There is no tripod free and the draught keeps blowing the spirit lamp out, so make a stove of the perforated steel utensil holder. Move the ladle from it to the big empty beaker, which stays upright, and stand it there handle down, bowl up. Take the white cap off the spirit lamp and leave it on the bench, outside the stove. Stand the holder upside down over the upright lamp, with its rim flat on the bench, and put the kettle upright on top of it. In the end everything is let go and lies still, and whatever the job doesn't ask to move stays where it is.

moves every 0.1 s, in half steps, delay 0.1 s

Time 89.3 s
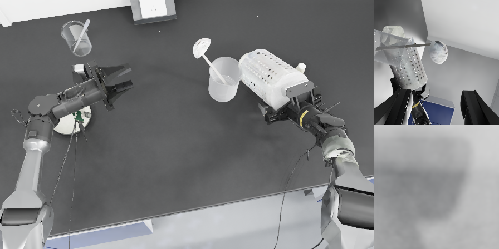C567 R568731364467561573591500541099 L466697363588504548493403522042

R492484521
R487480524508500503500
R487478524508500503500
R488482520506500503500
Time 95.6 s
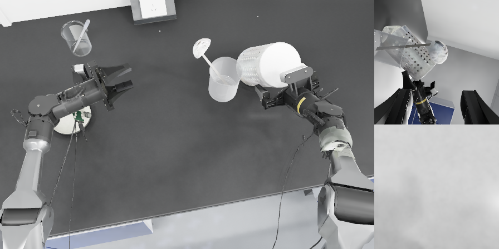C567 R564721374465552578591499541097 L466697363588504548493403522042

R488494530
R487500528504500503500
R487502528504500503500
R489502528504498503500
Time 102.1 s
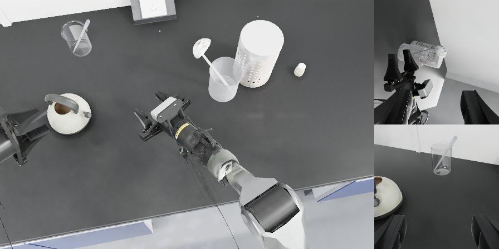C567 R471720353431525568570502571057 L426675322566528570510405529042

R422490484516488513500 L479538484490496500500
R411490484516488513500 L473538479489494502500
R432486485516490513500 L480538488490496500500
R428484481516490513500 L478538488490496500500
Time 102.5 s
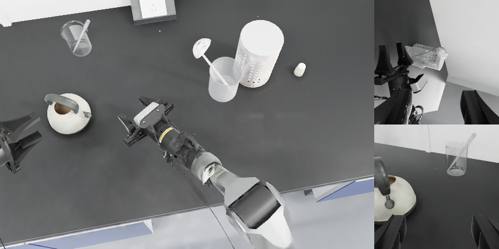C567 R460724351428523566568502573057 L424674318563529572511405529042

R422484480518490513500 L476540485488496500500
R418482481519490516500 L475540483488496500500
R434478484518492513500 L480540488488496500500
R442474483518492513500 L481540492488498498500
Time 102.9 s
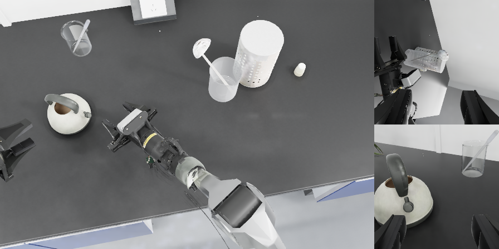C567 R449728348426521564566502575057 L421673313560530574512405529042

R446470482518492513500 L481542494488498498500
R455466488518494513500 L480544496489498496500
R459466488518494513500 L484544499489498496500
R465464490518494513500 L486544501489498496500
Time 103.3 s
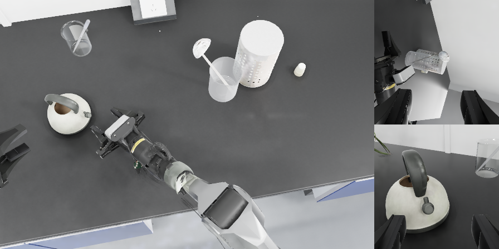C567 R442730346425519564565502576057 L419673311558531575513405529042

R471462491518494513500 L487542504489498496500
R475460491518494513500 L487542504489500496500
R475458491518494513500 L487544506487500495500
R475456491518494513500 L487544506487500495500
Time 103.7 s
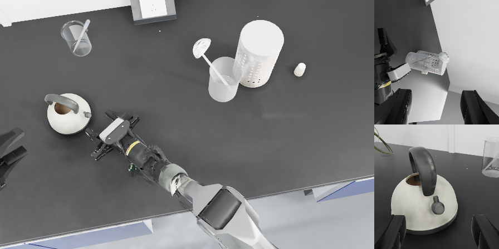C567 R439732345425518563564502576057 L418672309557531576513405529042

R475454491518494511500 L487544506487498495500
R481454492518494511500 L488544508487500495500
R487452495518496511500 L490546510487500494500
R491452496518496513500 L490546512487500494500
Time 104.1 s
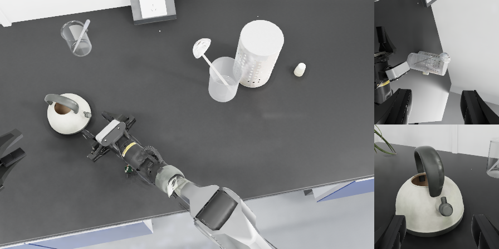C567 R437732344424518563564502577057 L418672309557531576514405529042

R492452499516496513500 L490544512487500494500
R492452497516496513500 L490544512487500494500
R492450497518496513500 L492540513489500494500
R492452497516496513500 L494532509491500496500
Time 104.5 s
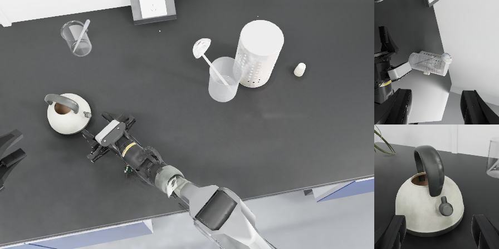C567 R437731345424516563564502577057 L417676309557533575512406532042

R494458497514496511500 L497518506
R496470497511496506500 L500506502
R498478498506498503500
R500486500
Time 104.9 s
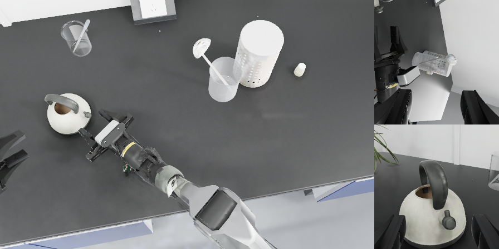C567 R436728344422510562563500578057 L417678310558534574512407534042

R500490502
R502496502
hold
hold
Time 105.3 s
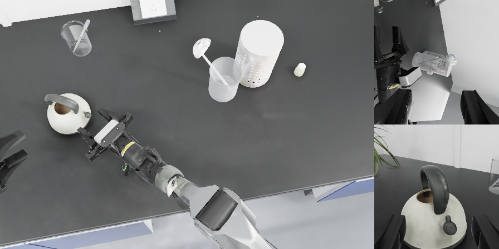C567 R436726344422509562563500578057 L417678310558534574512407534042

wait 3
R483492515500500502500
R466482528
R457480537502500502500
R459496535
R471512523
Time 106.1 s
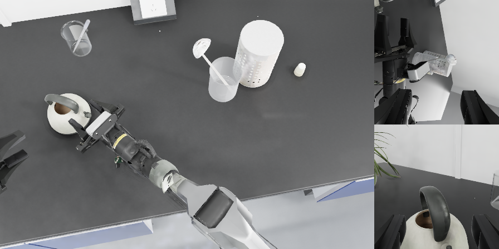C567 R429720350422504562563499578057 L417678310558534574511407534042

R478524518495500495500
R479526516
R479526516
R486522512
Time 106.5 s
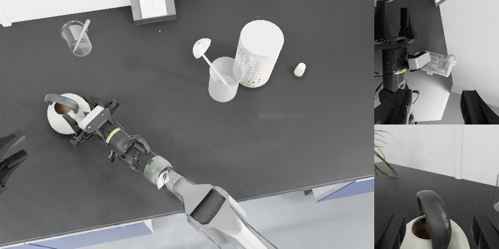C567 R425722353422506563563499578057 L417678310557534574511407534042

R488520508
R489518506
R489518506
R489520506
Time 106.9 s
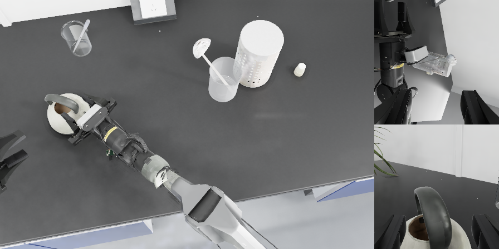C567 R424724354422507563563499578057 L417678310557534574511407534042

R489522506
R491516502
R496512499
R496506497
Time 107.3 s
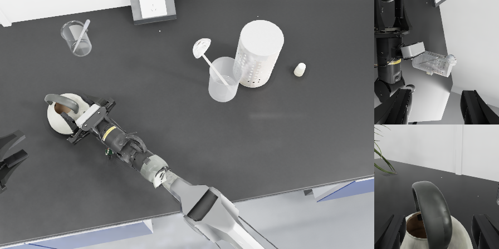C567 R423726355422507563563499578057 L417678310557534574512407534042

R496502497
R498502498
R498504498
R498504498
R498504498
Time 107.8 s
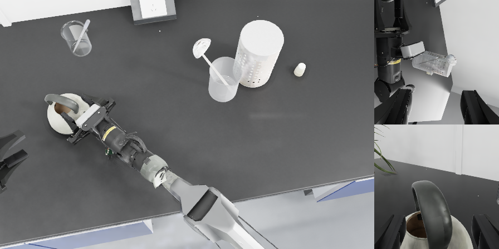C567 R423726355422507563563500578057 L417678310557534574512407534042

R498502498
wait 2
R498500498498500498460
R498502498498500498460
R498500500500500500460
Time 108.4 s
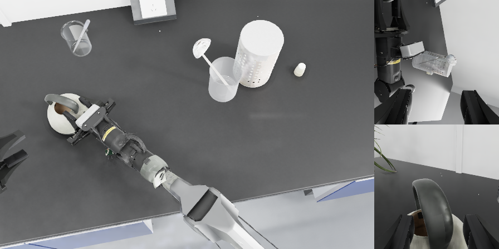C567 R423727355422509563563500578025 L417678310557534574512407534042

R500496500500500500476
R500496500500500500476
R500498500500500500476
R503468496503500505490
R505436495504500509490
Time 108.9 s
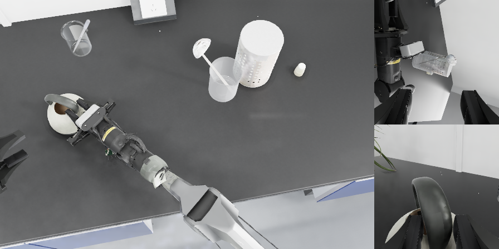C567 R423727355422509562563500578025 L417678310557534574512407534042

R526404501504504509490
R547370511506506509490
R575354522508510510490
R597352534508514510490
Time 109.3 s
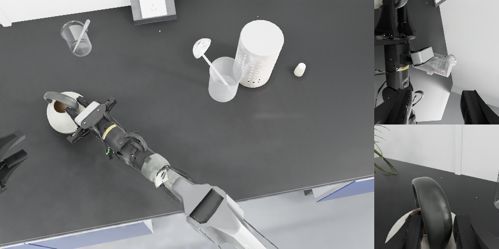C567 R427715354423510564564500577025 L417678310557534574512407534042

R611366539507518507490
R613378537505518507490
R614388531503518505490
R615396527503518505490
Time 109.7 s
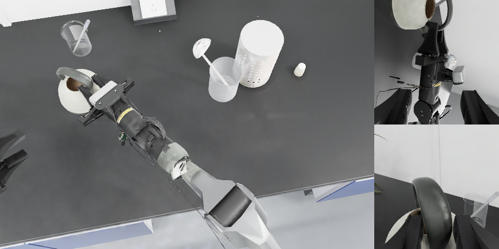C567 R444695359429507570570500571025 L417678310557534574512407534042

R619404526502518502490
R621412526502518502490
R626420525502520502490
R626426525502520502490
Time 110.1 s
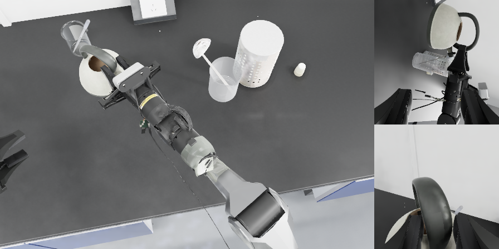C567 R462679363436506577577500564025 L417678310557534574512407534042

R612440523504518503490
R598454522504516503490
R588464520502516500490
R560484517500512500490
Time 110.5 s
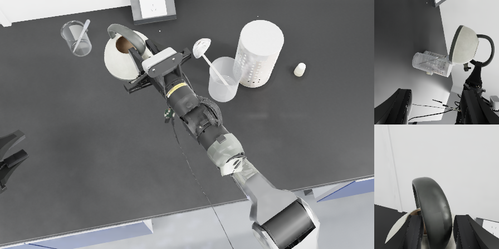C567 R479667365444504583583500556025 L417678310557534574512407534042

R562488518500512500490
R569488521502512500490
R583484523502516502490
R565488522502512502490
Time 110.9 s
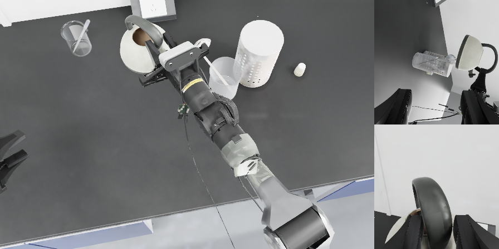C567 R489663367449503586586500551025 L417678310557534574512407534042

R567492523502512500490
R573496526500514502490
R586498530500516500490
R566504526500514500490
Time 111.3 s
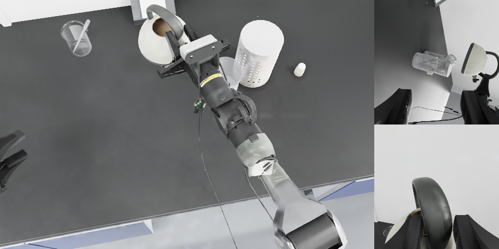C567 R501659369455501589589500545025 L417678310557534574512407534042

R566508528500514500490
R571512531500514500490
R585514536498518500490
R568514531500514500490
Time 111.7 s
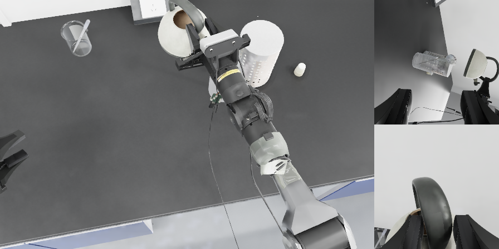C567 R512657372462501593593500538025 L417678310557534574512407534042

R568514531500514500490
R573516534498514500490
R586518538498518500490
R566516530498514502490
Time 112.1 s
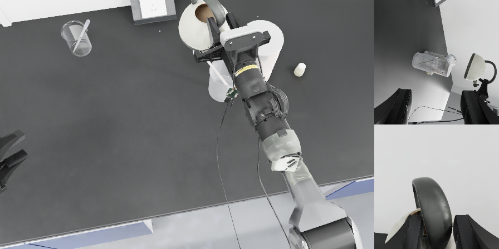C567 R524657375470501595595500530025 L417678310557534574512407534042

R566522530498514500490
R571526533498514500490
R586528540498518500490
R569528535498514500490
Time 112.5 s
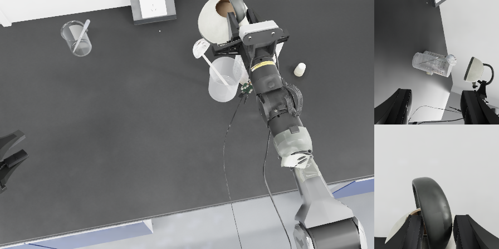C567 R535657378477501597597500523025 L417678310557534574512407534042

R564540536496512499490
R566552541496512499490
R571558546494514499490
R558554539496512499490
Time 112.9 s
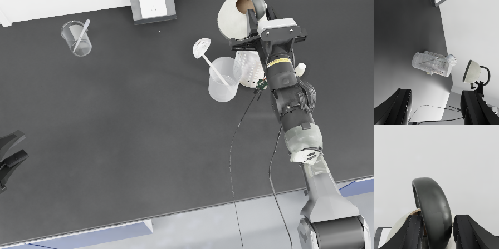C567 R545660382484503599599500516025 L417678310557534574512407534042

R548552535496510499490
R543546530498508500490
R542546528498506500490
R538544527498506500490
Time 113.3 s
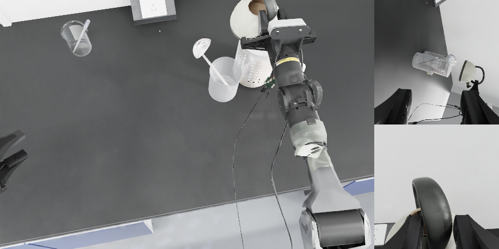C567 R551665385489505599599499511025 L417678310557534574512407534042

R532544524498506502490
R525540521
R523538520
R523536520498504500490
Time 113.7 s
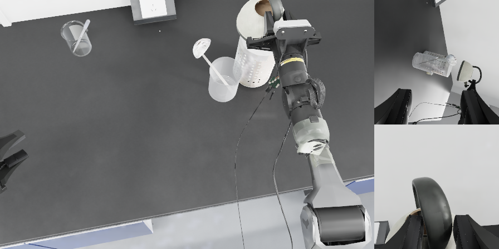C567 R555668386491506599600499510025 L417678310557534574512407534042

R525536519
R523534518498504500490
R519530516
R514528515
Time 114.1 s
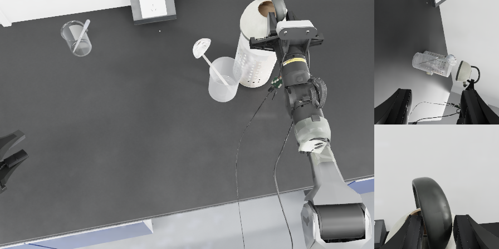C567 R557670387492507599600499508025 L417678310557534574512407534042

R512526514
R512524514
R512524514
R512524514
R508520510
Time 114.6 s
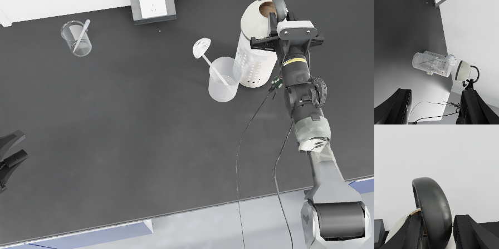C567 R558672388492507599600499508025 L417678310557534574512407534042

R505510505
hold
hold
hold
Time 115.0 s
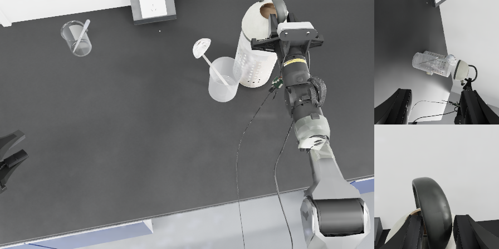C567 R558673389492507599600499508025 L417678310557534574512407534042

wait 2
R500516502
R500528502500500498490
R499536504501498496490
R499534504
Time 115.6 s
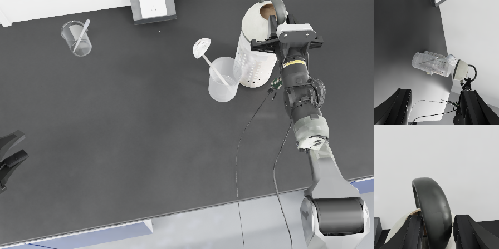C567 R558676389492506599600499508025 L417678310557534574512407534042

R500528502
R498520502
R496516501
R498516500502498498490
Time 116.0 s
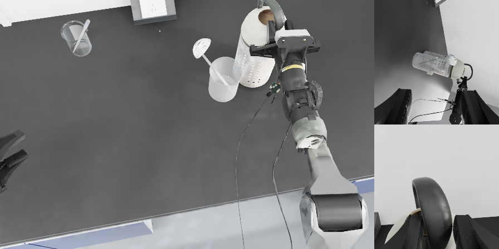C567 R558680389492507599600498508025 L417678310557534574512407534042

R498518500
R498518500
R498512500
R498506500
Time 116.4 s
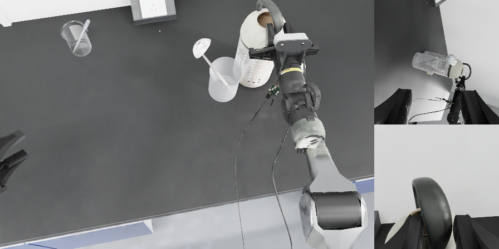C567 R558682389491506599600498509025 L417678310557534574512407534042

hold
hold
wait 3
R498502500500500498533
R498502502500500498533
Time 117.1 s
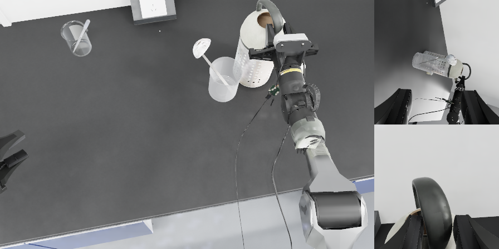C567 R558682389491505599600498509030 L417678310557534574512407534042

R498504502498500498525
R500506500496500499506
R500508500
R500508500
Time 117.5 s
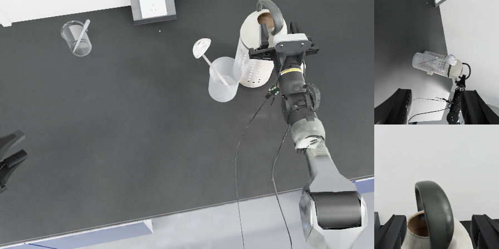C567 R558682389491504600600497509055 L417678310557534574512407534042

R500506500
R502504480
R504502458
R506490436
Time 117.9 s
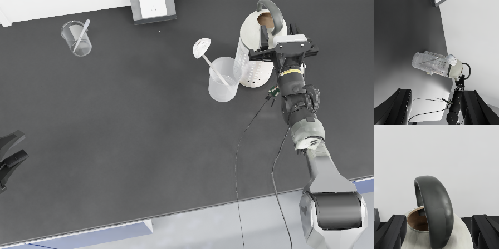C567 R558684386491508599600497509055 L417678310557534574512407534042

R506472432
R507466440
R507468452
R505476460
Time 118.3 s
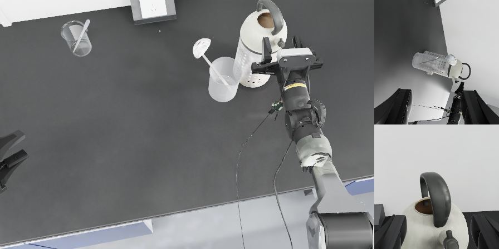C567 R559679376491506599600497509055 L417678310557534574512407534042

R506482469
R505488474
R504494480
R505500485
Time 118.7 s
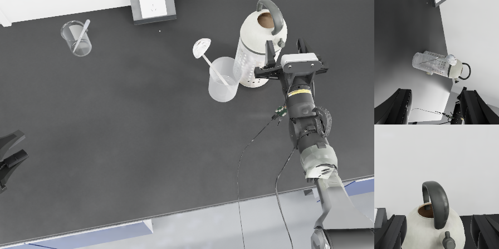C567 R559675371491504600600497509055 L417678310557534574512407534042

R505504487
R505506487
R505506487
R504508491
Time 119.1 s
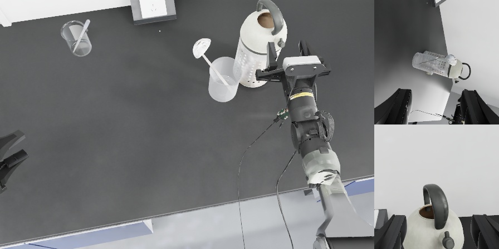C567 R559673369491504600600497509055 L417678310557534574512407534042

R503512496
R504514501
R504516503
R504516503
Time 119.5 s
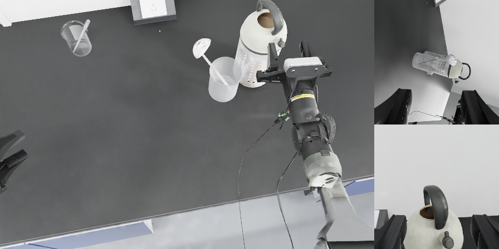C567 R560673368491504600600497509055 L417678310557534574512407534042

R504516503
R502514502
R500512502
R500510502
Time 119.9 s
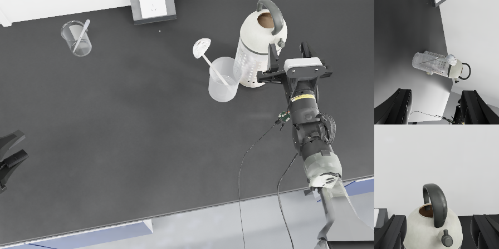C567 R560673368491504600600497509055 L417678310557534574512407534042

R500508502
R500506502
R500506502
R500504502
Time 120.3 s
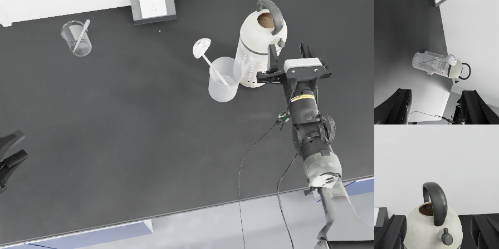C567 R560674368491505599600497509055 L417678310557534574512407534042

hold
hold
hold
hold
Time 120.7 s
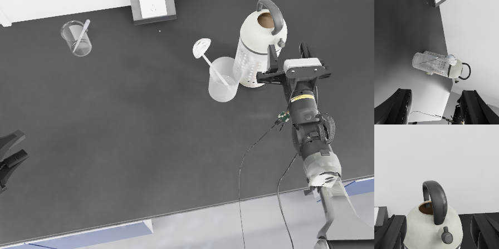C567 R560674368491505599600497509055 L417678310557534574512407534042

hold
hold
hold
hold
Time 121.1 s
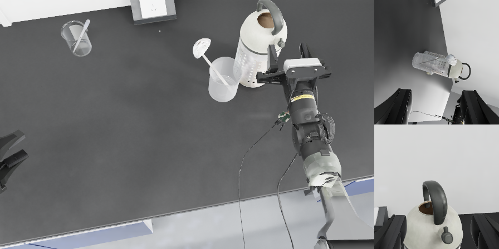C567 R560674368491505599600497509055 L417678310557534574512407534042

hold
hold
hold
hold
